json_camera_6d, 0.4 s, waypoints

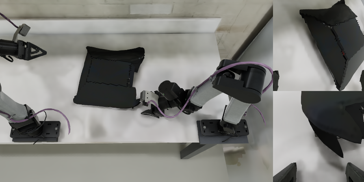R 35 74 977, -78 22 59, 7 -90 43, 53. L -397 -161 880, 76 0 66, 64 23 -73, 89. Camera 942, 2 -41 -91
{"right": {"position": [0.035, 0.074, 0.977], "rotation": [-0.626, -0.370, -0.686, 0.067, -0.902, 0.426], "gripper": 0.053}, "left": {"position": [-0.397, -0.161, 0.880], "rotation": [0.155, -0.972, -0.175, 0.637, 0.234, -0.735], "gripper": 0.089}}

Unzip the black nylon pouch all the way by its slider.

{"right": {"position": [-0.004, 0.067, 0.984], "rotation": [-0.593, -0.374, -0.713, 0.083, -0.909, 0.408], "gripper": 0.054}, "left": {"position": [-0.398, -0.162, 0.880], "rotation": [0.155, -0.972, -0.178, 0.638, 0.236, -0.733], "gripper": 0.090}}
